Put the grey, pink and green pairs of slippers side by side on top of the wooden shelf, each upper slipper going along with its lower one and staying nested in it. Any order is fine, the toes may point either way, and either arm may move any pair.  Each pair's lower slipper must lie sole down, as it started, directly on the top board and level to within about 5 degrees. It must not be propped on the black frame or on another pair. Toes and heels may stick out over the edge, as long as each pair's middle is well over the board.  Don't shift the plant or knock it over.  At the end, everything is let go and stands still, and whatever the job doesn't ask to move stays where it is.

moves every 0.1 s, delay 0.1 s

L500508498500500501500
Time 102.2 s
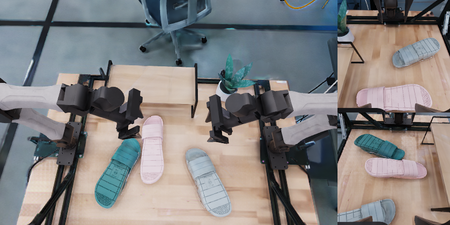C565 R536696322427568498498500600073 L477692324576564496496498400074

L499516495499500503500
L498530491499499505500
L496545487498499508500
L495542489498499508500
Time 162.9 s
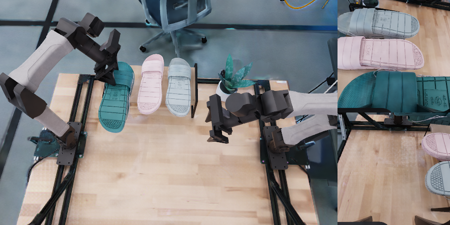C565 R536696322426568498498501600073 L450692378565574484498481402070

L496513520495501503490
L496515520495501503490
L498517526495501502490
L496516520495500503490
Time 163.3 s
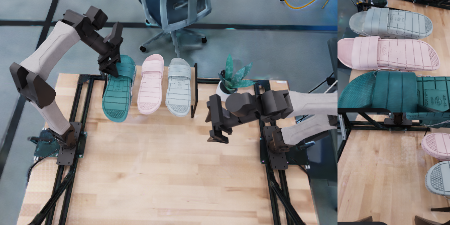C565 R536696322426568498498501600073 L451696391565575485499481402070

L495518519495501503490
L496517517496501502490
L497516518496501502490
L496517515495501502490
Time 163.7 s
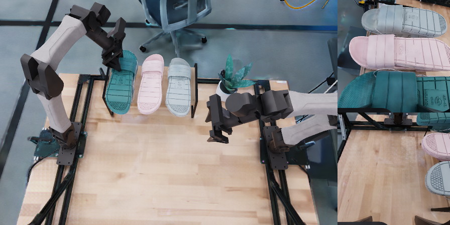C565 R536696322426568498498501600073 L451700400564575485499481402070

L497514511495501502490
L496510502495501502490
L495510495495501502490
L495511490494501502490
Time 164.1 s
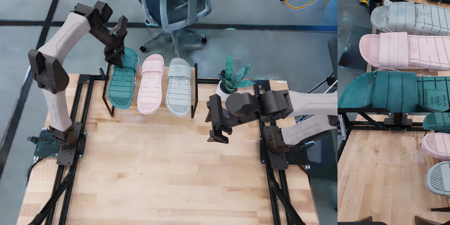C565 R536696322426568498498501600073 L452704406564575485499481402070

L495513490494501502490
L494516489493500502490
L494516488493500503490
L494516488493500503490
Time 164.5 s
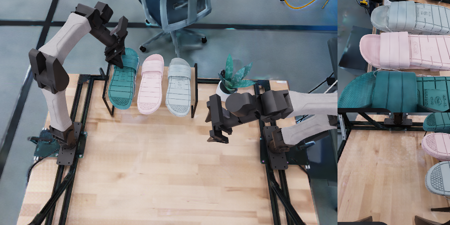C565 R536696322426568498498501600073 L452705407564575485498481402070

L494515489494500502490
L494516488494500502490
L493513488494500502490
L493508488495500502490
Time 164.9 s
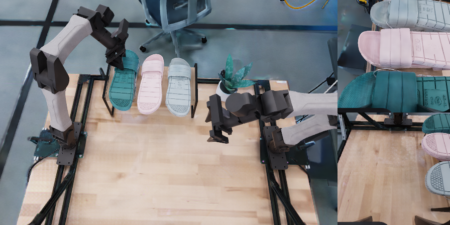C565 R536696322426568498498501600073 L452709406564575484498480402070

L494504488495500502490
L493504488495500502490
L493504487495500502490
L493504487495500502490
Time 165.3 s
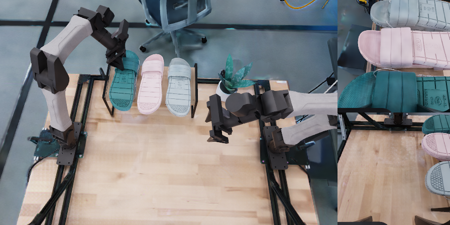C565 R536696322426568498498501600073 L452709407565575484498480402070

L493503488495500503490
L494502490497500503490
L494501492498500503490
L495500495
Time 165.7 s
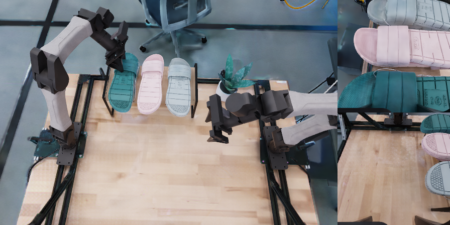C565 R536696322426568498498501600073 L452710405564574481498477403070

L497499498
L498500499
L498500500
L498499500
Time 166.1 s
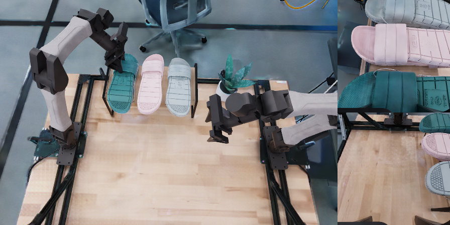C565 R536696322426568498498501600073 L451710404564575480498476403070

hold
hold
hold
hold
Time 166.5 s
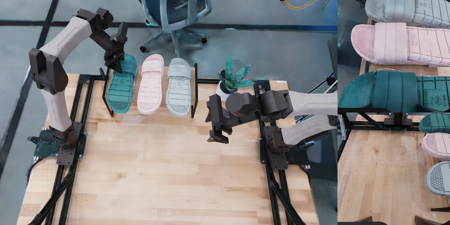C565 R536696322426568498498501600073 L450710403563575481499476403070

hold
L500500501500500500514
L501500501500500500505
L501500501500500500505
L501500502
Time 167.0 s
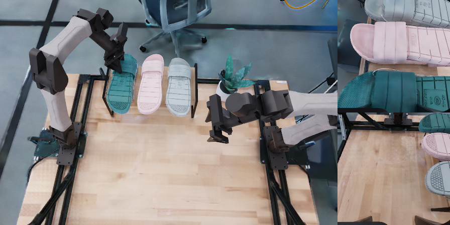C565 R536696322426568498498501600073 L450710403563575480499475403074

L501500503
L501500503
L501500503
L501497503
L501494504
L501489506
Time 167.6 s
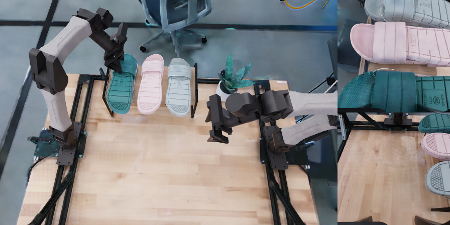C565 R536696322426568498498501600073 L450709403563575480499475403075

L501486507
L497479509505500497500
L492476509509500496500
L478485498509501497500
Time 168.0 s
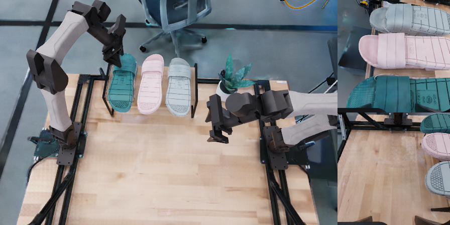C565 R536696322426568498498501600073 L450701406565575486499482402074

L469486490510501497500
L467490483510502497500
L478497489507503498500
L484503493505504498500
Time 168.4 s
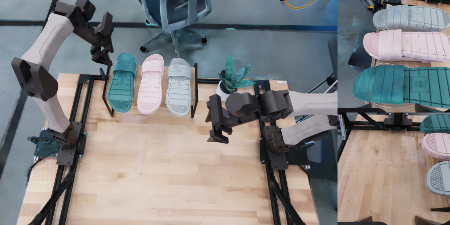C565 R536696322426568498498501600073 L441694402567574494501491400074

L487508495503504499500
L486509492502503499500
L486505493503502499500
L489503494504503499500
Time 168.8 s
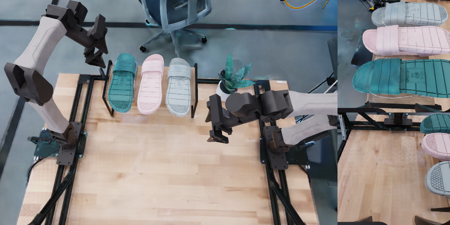C565 R536696322426568498498501600073 L436694400568574496500495400074

L492504494503503499500
L493506495501503499500
L492507495
L492507495500502499500
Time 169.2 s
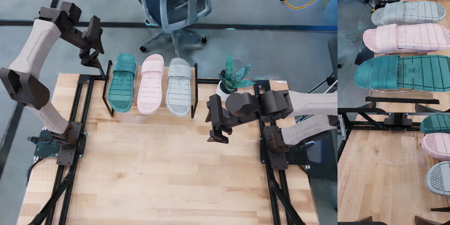C565 R536696322426568498498501600073 L432693398568573499499499400074

L493507495
L496507495
L499506497
L500507498
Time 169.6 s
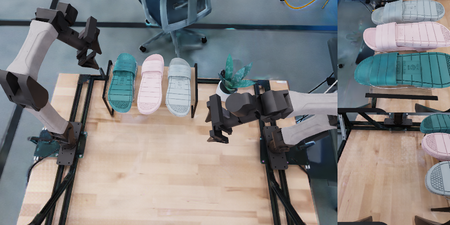C565 R536696322426568498498501600073 L431692398568573500499501400074

L500508498
L500508498
L500508498
L500507499
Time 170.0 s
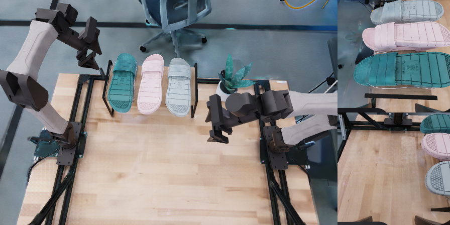C565 R536696322426568498498501600073 L431693397568573499499500400074

L500504501
L501502501
L501501502
hold
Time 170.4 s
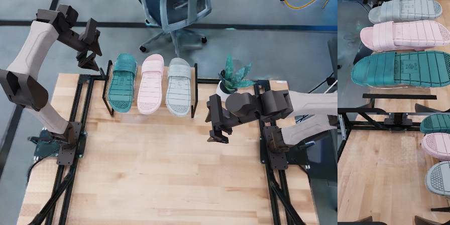C565 R536696322426568498498501600073 L430694397569573498498499400074

hold
hold
hold
hold
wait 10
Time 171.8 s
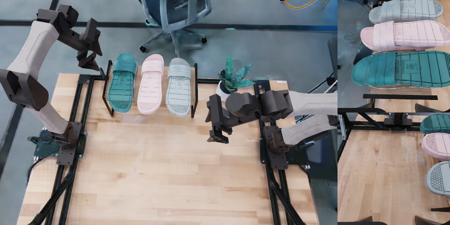C565 R536696322426568498498501600073 L431694397569573498498499400074

hold
hold
hold
hold
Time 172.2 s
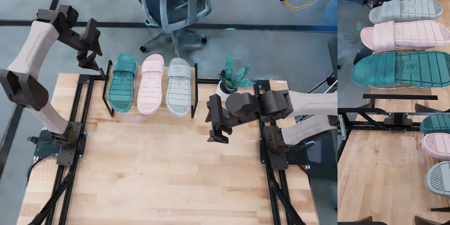C565 R536696322426568498498501600073 L431694397569573498498499400074

done
